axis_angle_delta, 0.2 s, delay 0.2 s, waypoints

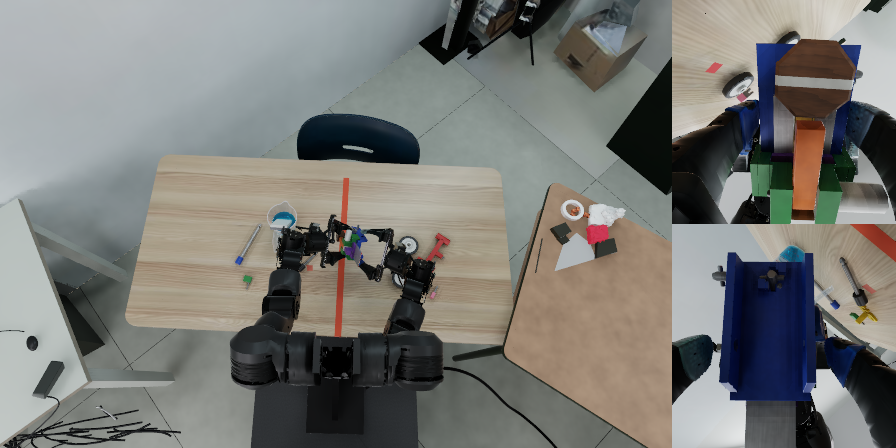R 334 -65 129, 47 83 -30, -74 19 -64, 81. L 353 -35 113, 18 -86 -47, 74 -19 65, 60. Camera -41 -6 1324, 35 1 -94, 2 -100 -1

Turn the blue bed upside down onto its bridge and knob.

right position: 0.0 0.1 -0.1; rotation: -0.53 -0.37 0.76 0.4; gripper: 4.0
left position: 0.0 0.0 0.0; rotation: 0.25 -0.95 -0.20 0.8; gripper: 1.9
